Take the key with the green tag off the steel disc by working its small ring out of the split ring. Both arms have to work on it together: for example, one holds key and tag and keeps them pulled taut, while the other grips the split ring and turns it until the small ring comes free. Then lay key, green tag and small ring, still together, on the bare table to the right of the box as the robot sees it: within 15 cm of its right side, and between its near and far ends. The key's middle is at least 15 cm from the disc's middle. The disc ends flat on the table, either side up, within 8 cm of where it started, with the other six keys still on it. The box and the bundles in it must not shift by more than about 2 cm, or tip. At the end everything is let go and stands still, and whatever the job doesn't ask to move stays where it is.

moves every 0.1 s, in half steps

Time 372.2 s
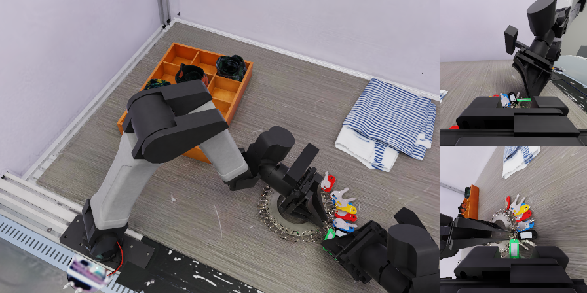C555 R561673310475564573565567464018 L562675321581520444444499417016

R495490507 L501506497
R495490507 L500506496499500503483
R495490507 L500506496499500503483
R495490507504498505490 L498506496
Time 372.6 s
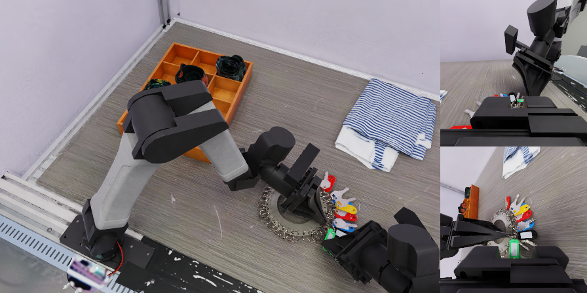C555 R561673310475564573565567464018 L562675321581520445444499417001

R495490507 L499506498
R495490507 L499506498
R495490507 L499506498
R495490507 L496506497
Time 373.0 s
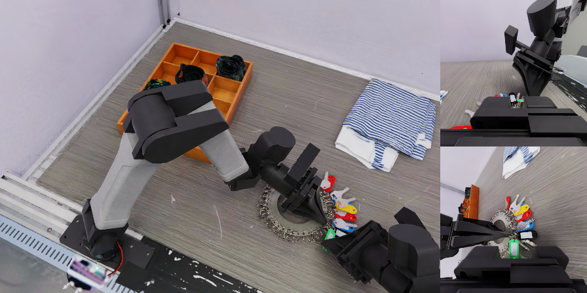C555 R561673310475564573564567464018 L563675321581520445444499417001

R495490507 L496506497
R495490507 L496506497
R495490507 L496506497
R496492506 L496506497
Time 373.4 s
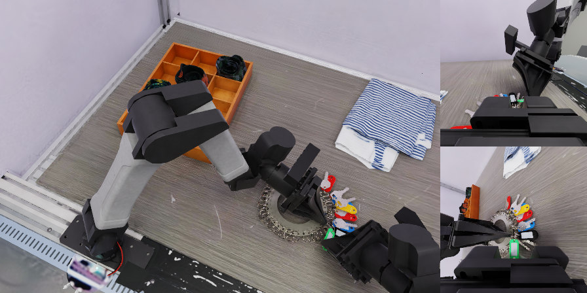C555 R561672310474563573564568464018 L563675321581520445444499417001

R496492506 L496506497
R496492506 L496506497
R498494505 L496506497
R498494505 L496506497
R498494505 L497506499
R497494504 L497506499
R497494504 L497506499
R497494504 L497506499
R497494504 L497506499
R497494504 L497506499
R497494504 L497506499
R497496504 L497506499
R497496504 L497504499
R497496504 L497506499
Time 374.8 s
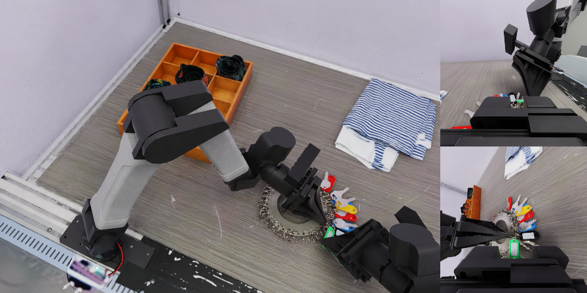C555 R560672310473562574564569465018 L563675321581520444444499417001

L497506499
L497504499
L497504499
L497504499
L497506499
L497504499
L497504499
L497504499
L497504499
L497504499
L497504499
L497504499
L497504499
R502498499 L497504499
R505496497 L496502500500500504499
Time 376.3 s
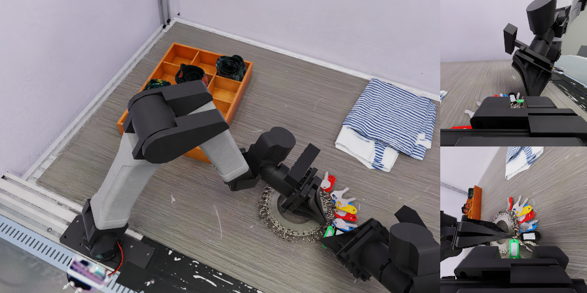C555 R560671311473562574564569466018 L563675321581520444444499417001

R508492494 L494500501501500506499
R512490492 L495498503502500508499
R514490491 L491498504503500512499
R516488492 L490496507506498513499
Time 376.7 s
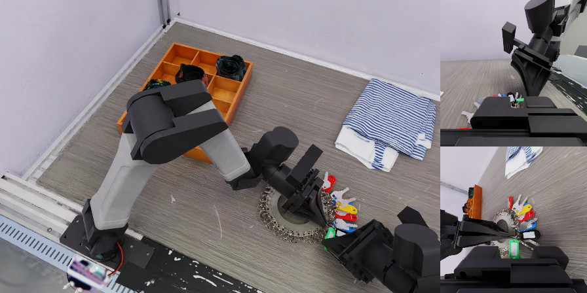C555 R561671309471562573563570465018 L562674320579522443442497419001

R514486498 L491496509511498519499
R514486502504504494490 L494496510516496524499
R514486507504504494490 L493496514520494528499
R513486509506504495490 L493498517525494528499
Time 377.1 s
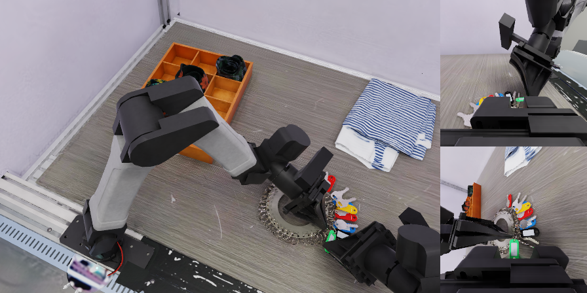C555 R561670308470563571563569465018 L562674318575533442441494420001

R513488509506504495490 L493498519527494529499
R513488509506506495490 L492500520528494531499
R511486510506506495490 L491500522529492533499
R511486510507504497490 L489500523531492532499
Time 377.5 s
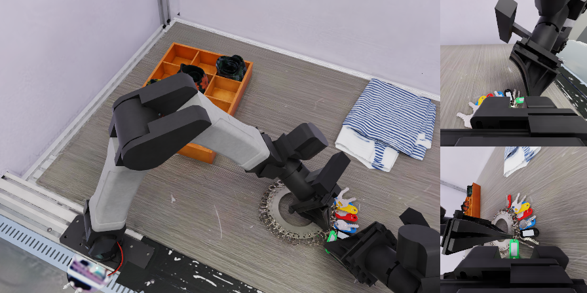C555 R561670308471564571563569464018 L563674318569548445441493420001

R510486511507504497490 L488498526531492532499
R510484511507504497490 L488496526531494532499
R511484513507504497490 L486498527528494526499
R510486511507504497490 L488500526525494524499
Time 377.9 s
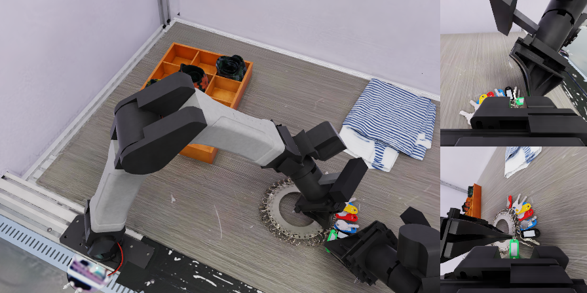C555 R561670308471563572563569465018 L563673318561563452442494419001

R511488508505504497490 L487504524519494516499
R511490508505504496490 L489506523514496511499
R511490508505504496490 L491506522510496506499
R511490510506506495490 L492506520509496505499
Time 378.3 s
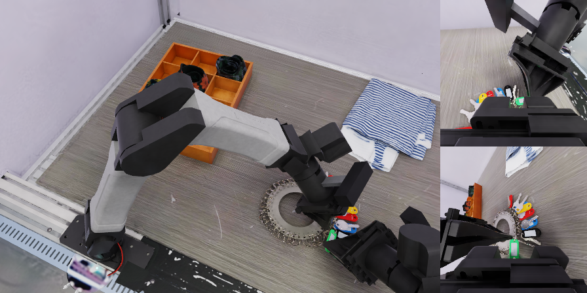C555 R561669308470563572563569465018 L562673318559567454442495419001

R513492509506506495490 L493506519508496503499
R513492509506506495490 L493506519508496503499
R513492509505506496490 L493506519508496503499
R513492509505506496490 L493506519508496503499
R513492509505506496490 L493506519508496503499
R513492509505506496490 L493506519506496504499
R513492509505506496490 L493504519506496504499
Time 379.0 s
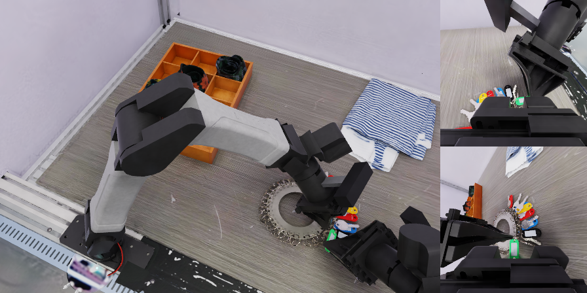C555 R561669308470563572563570466018 L562673318558567454442495419001

R513492509505506496490 L494504516506496504499
R512494507505506496490 L494504516504496505499
R511494508505504496490 L493504517504496505499
R508496507503504496490 L492506515504494505499
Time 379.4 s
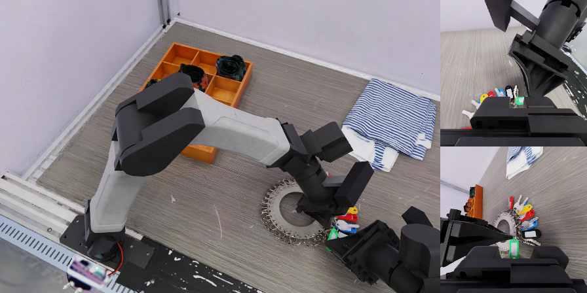C555 R561669308471562573563570466018 L563673318559567454441497419001

R508498507 L489508514503494505499
R507498505 L489508514503494505499
R507498505 L489508514503494505499
R507498505 L489508514503494505499
R507498505 L489508514503494505499
R507498505 L489508514504494509499
R507498505 L491508513508494512499
R505498506 L491508513511494519499
R505500506 L490510511516496524499
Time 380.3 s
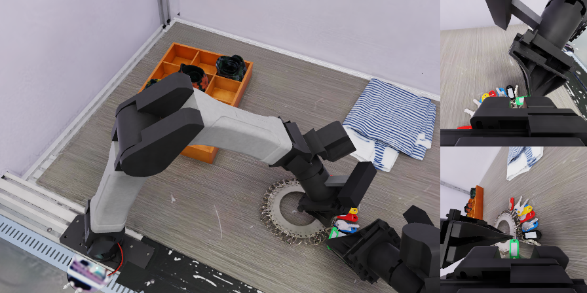C555 R562668309472562573563570466018 L563672319557570457442497418001

R504502503 L489514510516496528499
L486516509516498530499
L484518508516498530499
L483518506516498530499
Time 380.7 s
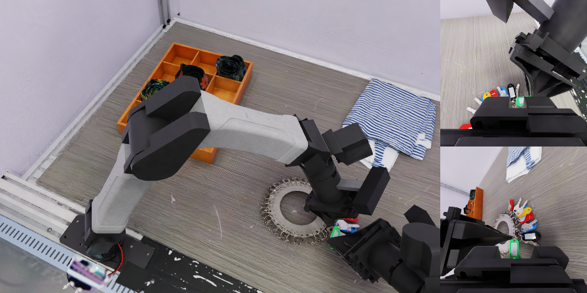C555 R562668309473562574564569465018 L564672319549579463443498418001

L483518506516498530499
L483518506517498532499
R497502499 L483518506517498532499
R496502500 L481518507517498532499
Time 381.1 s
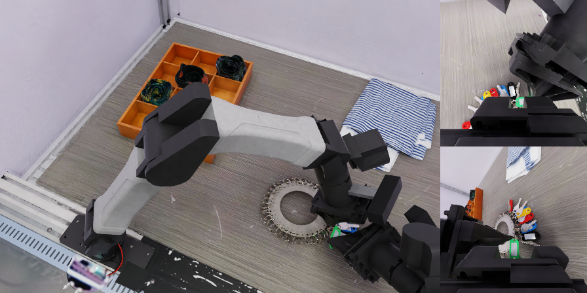C555 R563668309474562574564569465018 L564672319540587470443498418001

R495502498 L481518507513498527499
R495502498 L481518507511498523499
R496500500 L481518507507498519499
R496500500 L483518506504498513499
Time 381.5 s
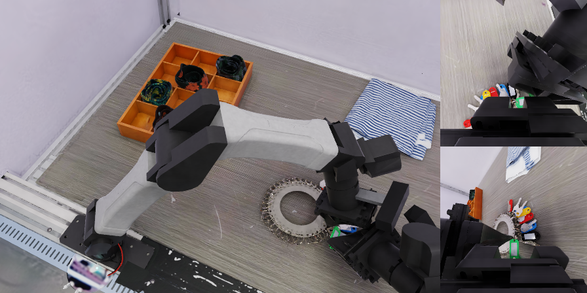C555 R563668309474562574564569465018 L564672319534591474443498418001

R496500500 L485516505503498512499
R496500500 L486516507503498510499
R496500500 L486516507503498510499
L487516506502498508499
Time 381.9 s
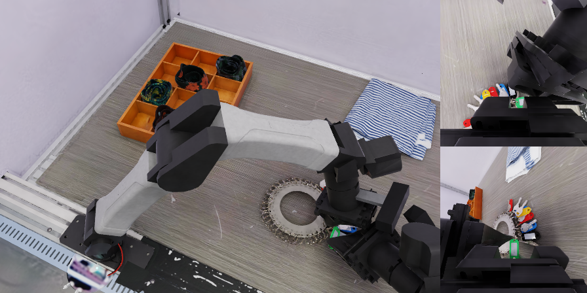C555 R562668309473562574564569465018 L564672319533591475443498418001

L487516506502498508499
L487516506502498508499
L487516506502498508499
L489514505502498508499
L489514505502498508499
L490514507502498508499
L490514507501498506499
L490514507501498506499
L489514505501498506499
L490514507501498506499
L489514505501498506499
L489514505501498506499
L490514507501498506499
L490514507501498506499
L491514504501498506499
L491514504501498506499
L492514506501498506499
L492514506501498506499
L492514506501498506499
R498504501 L492516506501498506499
R498506501 L492516506501498506499
R496512502 L493516503501498506499
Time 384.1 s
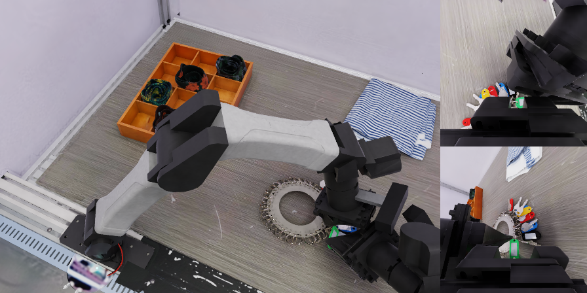C555 R562668309473562573564569465018 L563672320532591475443497418001

R494518501 L495516503
R494522501 L497516504
R496526502 L498516501
R498528501 L502512499499500503515
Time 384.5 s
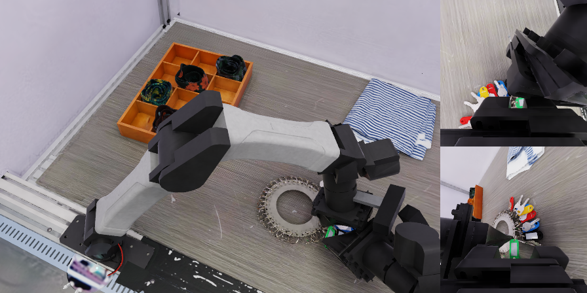C555 R560670310471562573563570466018 L562674320529593476444496417002

R500526500 L504508498500500500515
R502522499 L505504497494500492514
R502526490 L518494491486502480500
R502528486494500496490 L523486491477502462500
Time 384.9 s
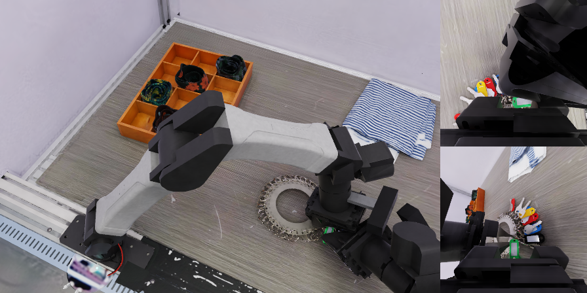C555 R560670312473559576563571468018 L559677322527594478445496416017

R503526483494500496490 L523484491470504452500
R503526483492500497490 L523482491465504446500
R506526484492502497490 L526482490464504444500
R507526483492502497490 L528482489463504442500
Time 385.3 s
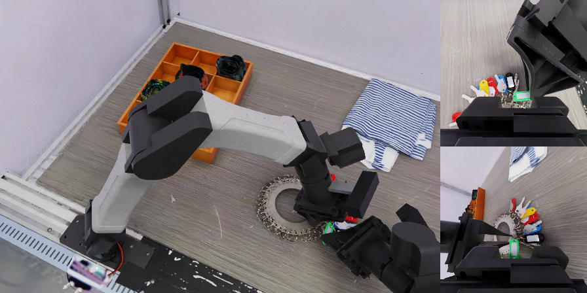C555 R560670312472559576563571468018 L557676322545583466445496416017

R509526482492500497490 L530482488463506440500
R508526480492500497490 L529482486463506440500
R507526481492500497490 L531482485464504439500
R506526480492500497490 L529482486465504441500
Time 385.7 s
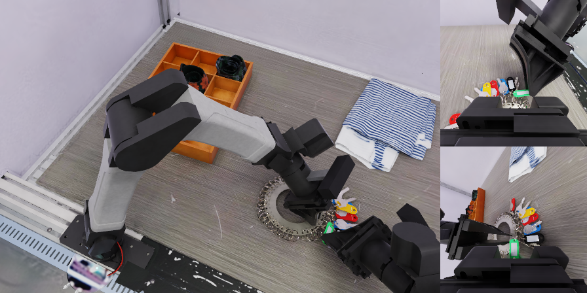C555 R560670312473559576563571468018 L558676323564562455445496417016

R506528480492500497490 L526482485465504441500
R506528480492500497490 L524480484466506443500
R505530478492498497490 L520480486466506443500
R505530478490498498490 L520480486471506449500
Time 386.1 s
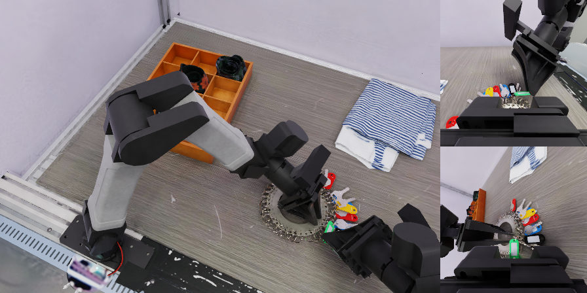C555 R560669312473558577563571468018 L560676323577537448445496416016

R505532478489498496490 L515478484475508457500
R503532479489498496490 L510480484484508470500
R502532477489498496490 L506480484489508481500
R502532477489498496490 L504480485494508487500
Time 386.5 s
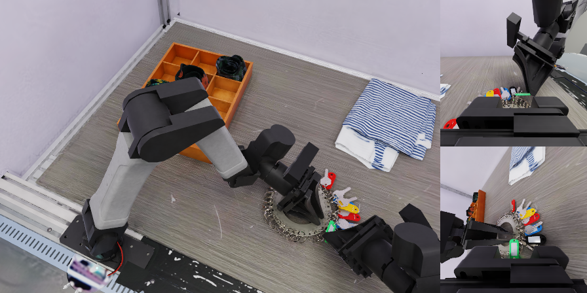C555 R561669312474558577563571468018 L561676323581524447446497416016

R502532477490496498490 L501482484496508491500
R500532476488496499490 L501482484497508490500
R500532476490496498490 L501482484497508490500
R500532476490496498490 L501482484497510490500
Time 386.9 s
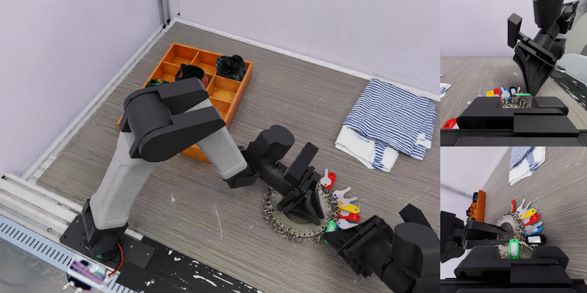C555 R561669313474558577563571468018 L561676323581524447446496416016

R500532476489496496490 L501482484498510492500
R500532476488496497490 L501482484498510492500
R500532476488496497490 L501482484498510492500
R501532475488496499490 L501482484498510492500
R500532476488496497490 L501482484498510492500
R500532476488496497490 L501482484498510492500
R500532476488496497490 L500482487498508492500
R500532476488496497490 L501482488498508492500
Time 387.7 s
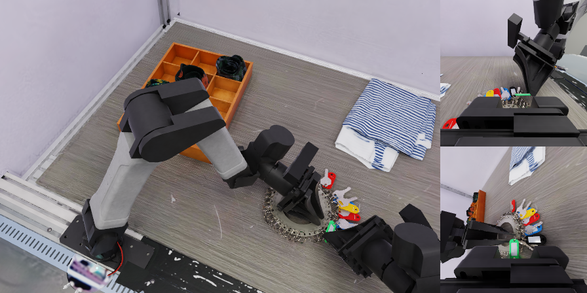C555 R561669313474558577563571468018 L561676323581524447446496416016

R500532476488496497490 L500482491500508491500
R500532476488496497490 L502482490500508491500
R501532475488496497490 L502484490500506491500
R501532475488496497490 L502484490500506491500
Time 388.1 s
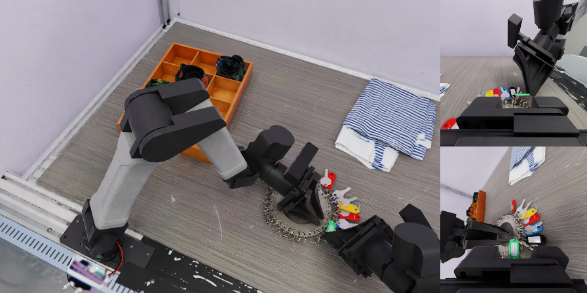C555 R561669313474558577563571468018 L561676323581523446446495416016

R500530478488496499490 L501482493500506491500
R500530476488496499490 L501482493501506493500
R500532476488496499490 L501484493501506493500
R500530476488496499490 L501484493501506493500
R500530476488496499490 L501484493501506493500
R500530478488496499490 L501484493501506493500
R500530478490496498490 L501484493501506493500
R500532476490496498490 L502484495501506493500
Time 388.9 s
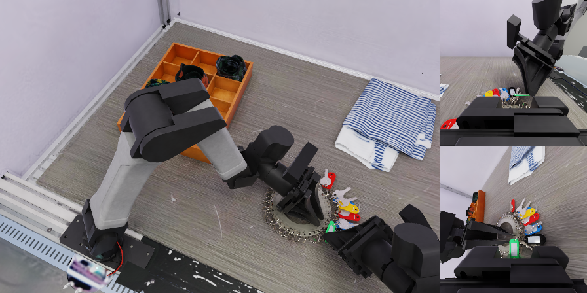C555 R561670312474558577563571468018 L561676322581523446445495417016

R501532475490496498490 L504484498501504493500
R503534474490496498490 L507486501503504492500
R502536472490496498490 L508488503502502495500
R504540471490496498490 L509488505502502495500
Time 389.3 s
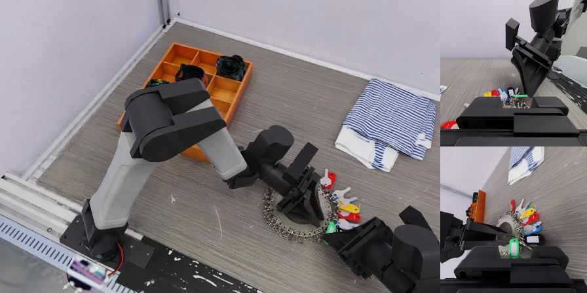C555 R561670312474557578563571468018 L561676322580522444444495417016

R505542469488496497490 L512488507502500495500
R506544466486496498490 L515490504502502495500
R505546464485496496490 L521490501502502495500
R505546464485496496490 L524490500504500494500
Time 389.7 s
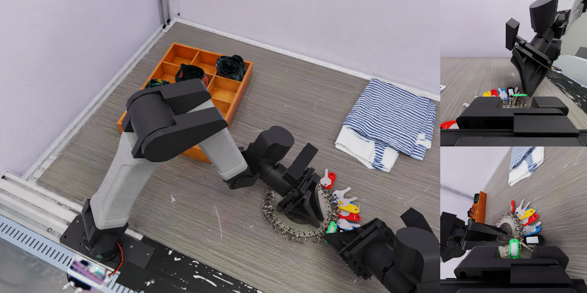C555 R562670312474556579562572469018 L561676322580522444443495418016

R503544465485496496490 L527488500504500494500
R503544465482496495490 L528490498504500494500
R503544465482496495490 L531492496504498494500
R503544465482496495490 L530492497504498494500
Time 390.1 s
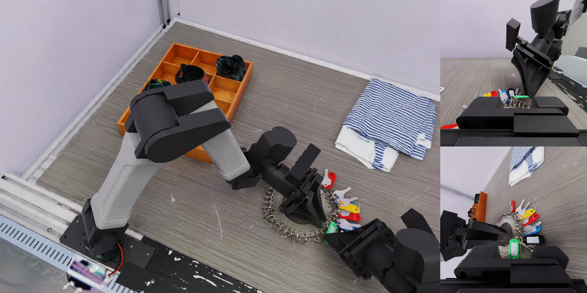C555 R562670312474555579562573470018 L562676321580521443443495418016

R503544465482496495490 L529492495503498496500
R503544465482494495490 L525492497
R503546465482494495490 L523492498
R501546464482494495490 L521492497
